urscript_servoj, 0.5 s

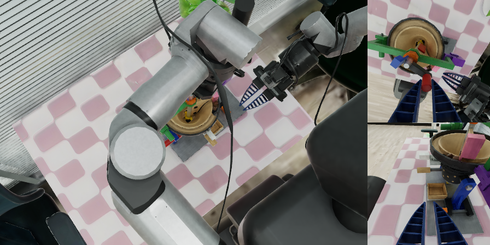R joints -69 -69 113 -88 168 44 122, 295 -125 118, -2 87 -49, 100 4 3, 14. L joints -109 34 -79 -85 104 86 -5, 359 -24 294, 2 0 -100, 34 -94 0, 17. Camera 153 208 1120, 20 -15 -97, -59 -81 0
servoj([-1.2063, -1.2075, 1.9750, -1.5332, 2.9247, 0.7703, 2.1260]) # right
rq_move(221) # right
servoj([-1.9019, 0.5848, -1.3820, -1.4776, 1.8181, 1.5078, -0.0905]) # left
rq_move(212) # left

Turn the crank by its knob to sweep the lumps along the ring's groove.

rq_move(220) # right
servoj([-1.8993, 0.6097, -1.3788, -1.5373, 1.8234, 1.4999, -0.1236]) # left
rq_move(255) # left
